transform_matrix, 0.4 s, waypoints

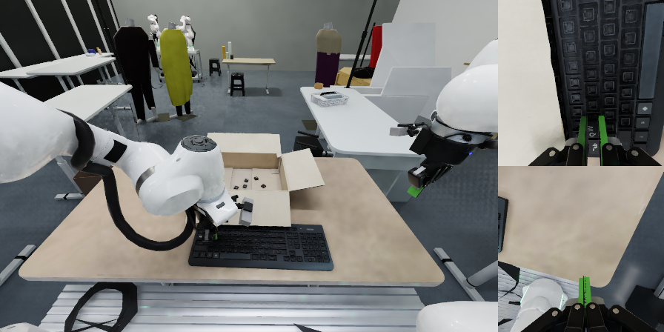R 314 -474 214, 0 0 -100, 34 -94 0, 0. L 293 82 37, 6 0 -100, -100 2 -6, 14. Camera -53 -23 574, 79 -1 -61, 0 -100 2
right matrix: 0.939 0.344 0.003 0.314 0.344 -0.939 0.001 -0.474 0.003 0.000 -1.000 0.214; gripper: 0.000
left matrix: -0.025 -0.998 0.055 0.293 -1.000 0.025 0.004 0.082 -0.006 -0.055 -0.998 0.037; gripper: 0.014

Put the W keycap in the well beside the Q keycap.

right matrix: 0.939 0.345 0.003 0.314 0.345 -0.939 0.002 -0.474 0.003 -0.001 -1.000 0.214
left matrix: -0.022 -0.998 0.055 0.293 -1.000 0.022 0.001 0.081 -0.002 -0.055 -0.998 0.032; gripper: 0.000
